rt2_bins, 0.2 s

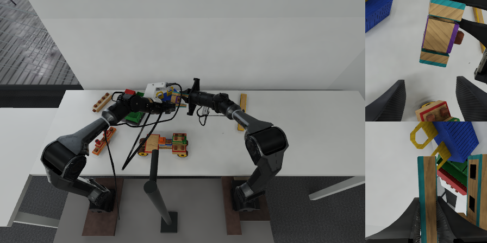R 413 -41 210, 58 67 -45, -73 18 -66, 15. L 328 26 213, 43 -52 -74, -28 -85 44, 51. Camera -175 -37 889, 54 0 -84, 0 -100 0

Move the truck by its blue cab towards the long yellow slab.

0 128 128 128 128 128 128 255 122 131 123 121 149 144 113
